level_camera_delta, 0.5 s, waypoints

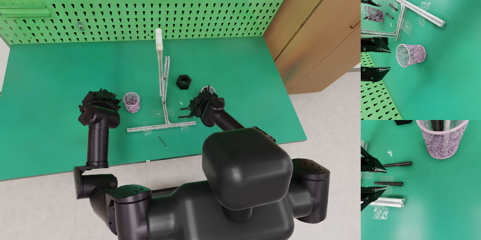R 188 1081 561, -20 97 15, 15 18 -97, 28. L -217 949 540, 30 79 54, -75 -16 64, 29. Camera 1154, 10 90 42, 99 -11 0

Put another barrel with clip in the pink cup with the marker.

R503554499499502499499 L500500500500500500501
